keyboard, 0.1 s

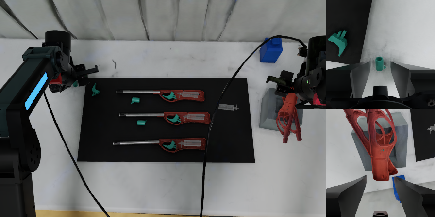R 315 717 321, 12 94 32, -94 0 34, 46. L -287 835 411, -7 97 24, -97 -1 -26, 33. Camera 853, -2 93 37, 100 2 0

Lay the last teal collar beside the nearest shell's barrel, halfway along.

L> w1
